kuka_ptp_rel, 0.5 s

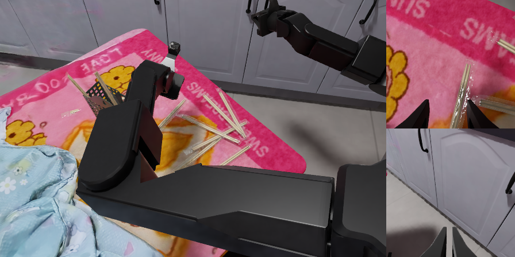R joints -14 33 14 -94 -30 -31 31, 526 -397 153, 89 -27 -36, -28 -96 0, 5. L joints 67 -19 -86 67 60 -19 -41, 550 -5 113, 27 -49 -83, -93 -35 -10, 34. Camera 114 388 739, 38 -43 -82, -75 -66 0

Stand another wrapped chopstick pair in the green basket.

R: GRIP(5.2)
L: PTP_REL {A1 1.46, A2 10.04, A3 -4.30, A4 -19.43, A5 1.30, A6 -20.61, A7 -0.76}
L: GRIP(34.8)
